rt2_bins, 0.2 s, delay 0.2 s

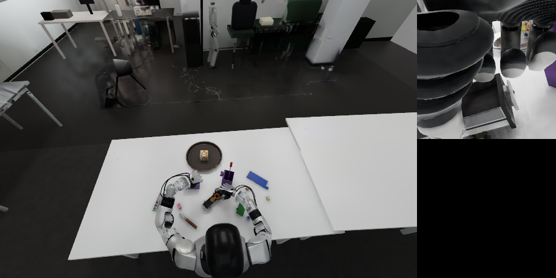R 318 -26 42, -16 53 -83, -81 -55 -20, 36, tips -8 -77 132, -9 -126 132, 4 -79 86, 19 -84 84, 33 -87 74. L 368 107 134, 22 13 -97, 52 -85 0, 24, tips -11 78 134, -13 115 134, -1 79 85, 14 83 83, 28 83 77. Camera -73 42 1062, 64 -2 -77, -6 -100 -2

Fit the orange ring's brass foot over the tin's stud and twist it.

0 126 117 134 127 129 128 134 128 128 128 128 128 128 128 128 128 128 128 128 128 128 128 119 107 125 121 137 131 255 128 128 128 128 128 128 128 128 128 128 128 128 128 128 128
